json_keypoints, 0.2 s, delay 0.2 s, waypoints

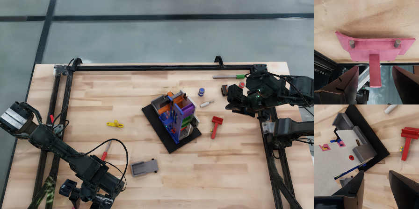R 60 -243 219, 14 57 -81, -16 -79 -59, 28. L -260 287 53, -63 33 -70, -34 -93 -13, 38. Camera -310 11 1041, 43 1 -90, 0 -100 -1
{"right": {"points": [43.4, -311.1, 316.4, 64.1, -223.8, 233.2, 56.4, -261.9, 205.1]}, "left": {"points": [-184.2, 247.4, 136.9, -270.0, 260.1, 49.0, -250.5, 313.7, 56.7]}}

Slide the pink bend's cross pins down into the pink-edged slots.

{"right": {"points": [43.7, -311.3, 316.3, 64.0, -223.3, 233.5, 56.0, -262.5, 204.6]}, "left": {"points": [-190.7, 249.9, 130.7, -276.3, 263.4, 42.9, -257.0, 316.3, 50.6]}}
